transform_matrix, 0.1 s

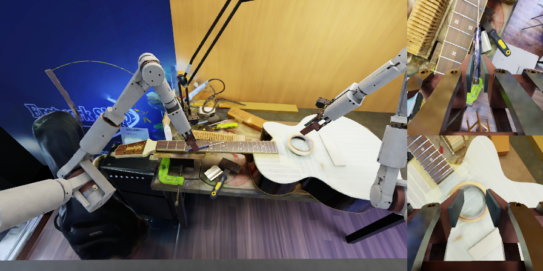R 585 -368 206, 22 26 -94, 76 -65 0, 33. L 537 27 166, -5 -32 -95, -94 -31 15, 11. Base. Head 0 48. Camera 113 -1 696, 67 -1 -75, -1 -100 0
right matrix: 0.610 0.761 0.222 0.585 0.715 -0.649 0.259 -0.368 0.341 0.001 -0.940 0.206; gripper: 0.033
left matrix: 0.343 -0.938 -0.046 0.537 -0.894 -0.311 -0.322 0.027 0.288 0.151 -0.946 0.166; gripper: 0.011
base: 0.000 0.000 0.000
head: 0.000 0.836

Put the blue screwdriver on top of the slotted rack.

right matrix: 0.608 0.762 0.222 0.585 0.716 -0.648 0.259 -0.368 0.342 0.001 -0.940 0.206; gripper: 0.034
left matrix: 0.331 -0.944 0.005 0.593 -0.903 -0.318 -0.288 0.026 0.273 0.091 -0.958 0.163; gripper: 0.000
head: 0.000 0.835
